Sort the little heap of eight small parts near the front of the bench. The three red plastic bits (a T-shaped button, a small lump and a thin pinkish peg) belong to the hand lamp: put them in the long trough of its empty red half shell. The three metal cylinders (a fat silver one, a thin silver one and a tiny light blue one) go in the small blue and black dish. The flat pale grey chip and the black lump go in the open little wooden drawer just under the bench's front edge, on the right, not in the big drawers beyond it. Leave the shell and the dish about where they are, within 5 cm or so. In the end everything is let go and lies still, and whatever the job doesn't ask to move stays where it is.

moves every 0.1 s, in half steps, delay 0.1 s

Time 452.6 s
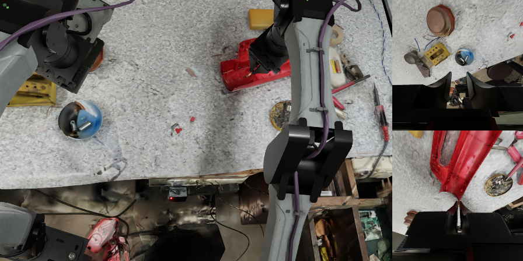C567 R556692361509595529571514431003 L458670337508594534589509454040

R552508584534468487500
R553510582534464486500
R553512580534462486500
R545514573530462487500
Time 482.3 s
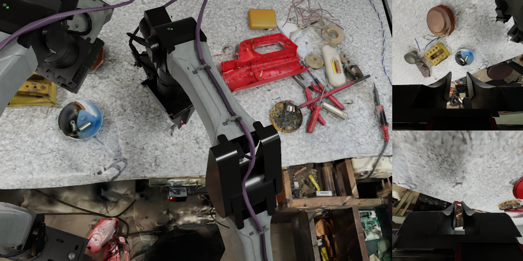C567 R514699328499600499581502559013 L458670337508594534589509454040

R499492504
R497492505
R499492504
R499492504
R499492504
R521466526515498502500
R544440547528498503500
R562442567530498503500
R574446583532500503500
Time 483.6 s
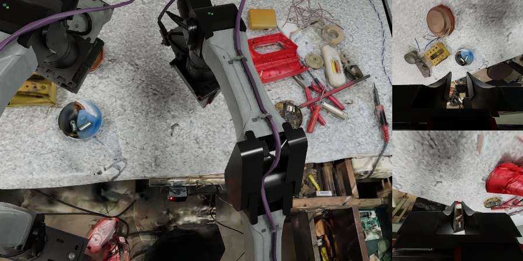C567 R527693339497599510581497558013 L458670337508594534589509454040

R561488582524496496500
R559494572519498495500
R564496575519498495500
R562498577521496495500
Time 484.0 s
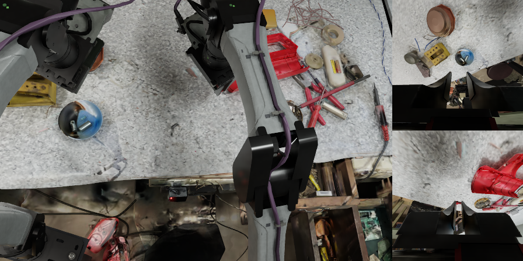C567 R535692347497599516581493558013 L458670337508594534589509454040

R568496584524496496500
R558496568519498495500
R557496574524498496500
R558494576528496497500
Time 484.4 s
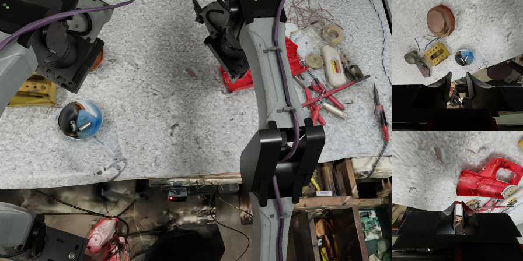C567 R544692355497597522581489558013 L458670337508594534589509454040

R565494589533496498500
R555494579529498499500
R557506581529498499500
R555516579528496497500
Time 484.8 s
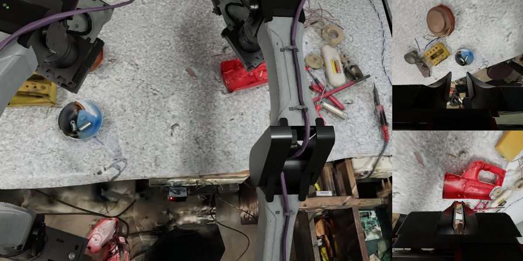C567 R553692363498595531581483557013 L458670337508594534589509454040

R556522585528496497500
R542522568522498499500
R529538552514498499500
R514536542513496501500
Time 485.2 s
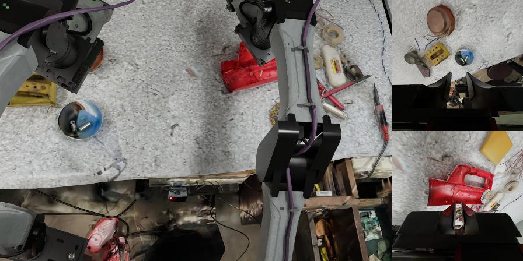C567 R561696370499593537580479556013 L458670337508594534589509454040

R509536537513496501500
R510540531509498502500
R510530531511500501500
R510522533513500501500
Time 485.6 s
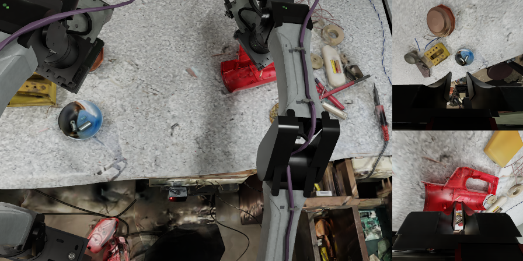C567 R561702371499593536580479557013 L458670337508594534589509454040

R509524529510500500500
R507518527510500500500
R504510524510500500500
R500510516506502501500
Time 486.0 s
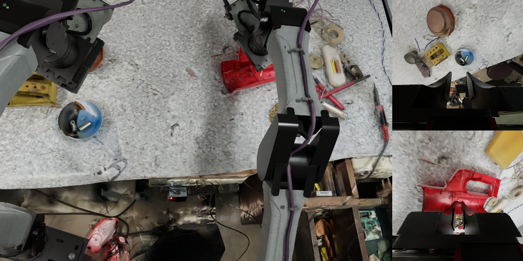C567 R561705371499593537580479557013 L458670337508594534589509454040

R495506512504502499500
R496500516506502499500
R498500515506502499514
R499500515506502501509
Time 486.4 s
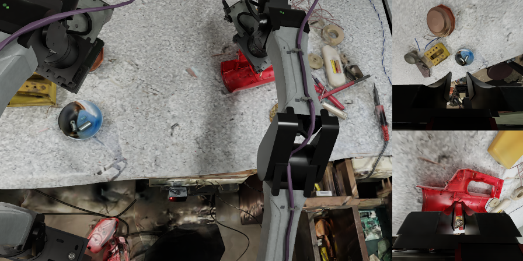C567 R561706371499593536580479557015 L458670337508594534589509454040

R499500515506502501505
R499500515506502501500
R499500515506502501500
R499500515506502501500
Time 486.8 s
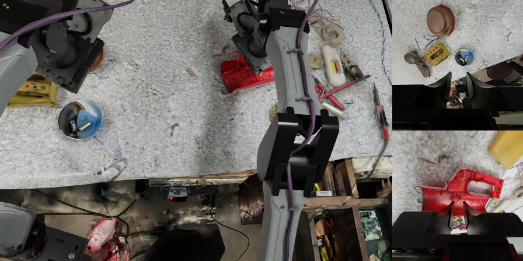C567 R561706371499593536580479557023 L458670337508594534589509454040

R499500515506502501500
R499500513506502501500
R500502510
R499502506
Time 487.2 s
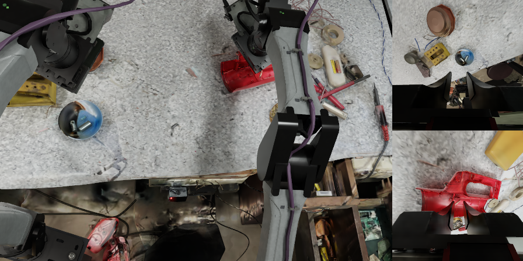C567 R561706372499593538580478556023 L458670337508594534589509454040

R499498506
R499498504
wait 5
R500468498
R501438494498500499500
R501390485504500499517
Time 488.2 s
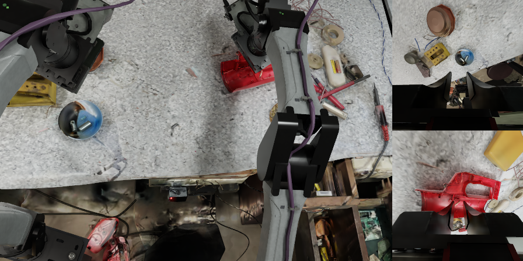C567 R561705373499592539580478555023 L458670337508594534589509454040

R499362469508500498517
R498370457510500500511
R499356461520500499500
R499364469526500498500
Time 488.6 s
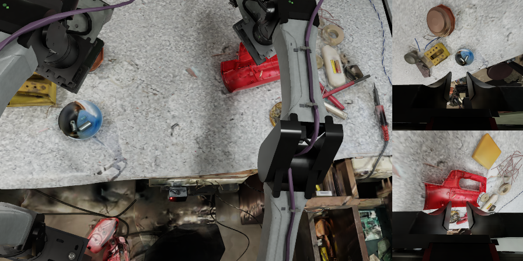C567 R561692372499590543580475554039 L458670337508594534589509454040

R498384476526500498500
R498430490520500497500
R499466496510500498500
R498486500
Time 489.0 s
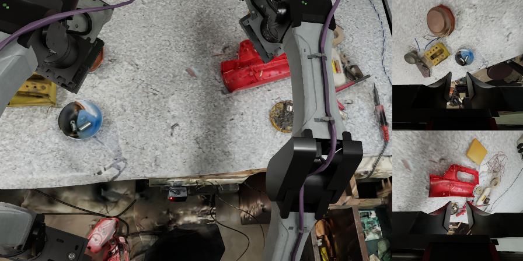C567 R561681368499587549580471552039 L458670337508594534589509454040

R498488499503500497500
R499492496501500498500
R500490498500500498500
R499496496
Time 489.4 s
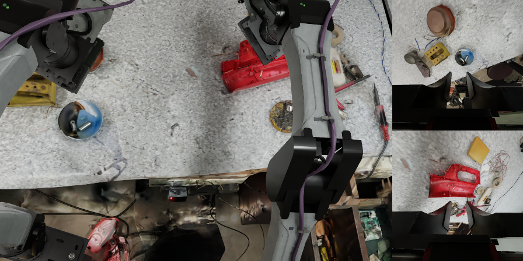C567 R561682368499588548580472553039 L458670337508594534589509454040

R499498496498500499500
R499498496
R499498496
R499498496
R499498496
R499498496
R499498496
R499498496
R499498496
R499498496
R499498496
R499498496
R499498496
hold
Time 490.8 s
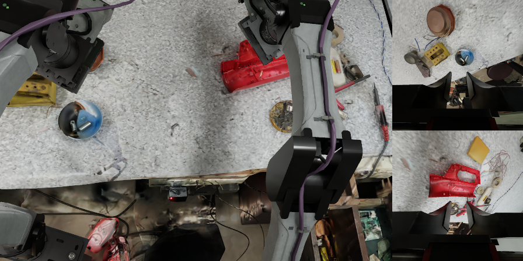C567 R561682368499588548580472553039 L458670337508594534589509454040

hold
hold
hold
hold
hold
